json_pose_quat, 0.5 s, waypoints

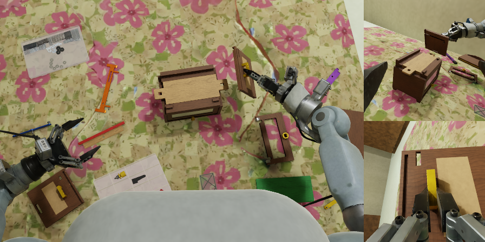R 516 -205 207, 66 67 -32, 9 -50 -86, 10. L 311 248 292, 55 -84 -4, -82 -54 20, 100. Camera 97 6 1200, 26 0 -97, -2 -100 0
{"right": {"position": [0.516, -0.205, 0.207], "rotation": [0.479, -0.801, 0.141, -0.331], "gripper": 0.010}, "left": {"position": [0.311, 0.248, 0.292], "rotation": [0.389, 0.663, -0.279, 0.575], "gripper": 0.100}}

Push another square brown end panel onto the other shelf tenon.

{"right": {"position": [0.507, -0.176, 0.225], "rotation": [0.563, -0.757, 0.177, -0.282], "gripper": 0.000}, "left": {"rotation": [0.389, 0.663, -0.280, 0.575], "gripper": 0.101}}
